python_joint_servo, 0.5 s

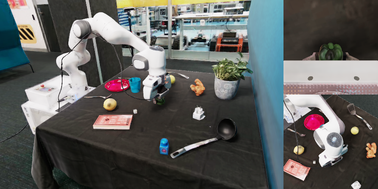R joints -9 33 0 -92 1 127 52, 687 -108 48, 1 0 -100, 27 96 1, 43. Camera 1011 -907 527, -42 78 -46, 90 44 -7
arm.servo_j([-0.158, 0.574, -0.001, -1.599, 0.018, 2.215, 0.905])
arm.gripper.move(0.043)

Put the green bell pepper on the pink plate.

arm.servo_j([-0.158, 0.545, -0.003, -1.592, 0.016, 2.163, 0.907])
arm.gripper.move(0.000)
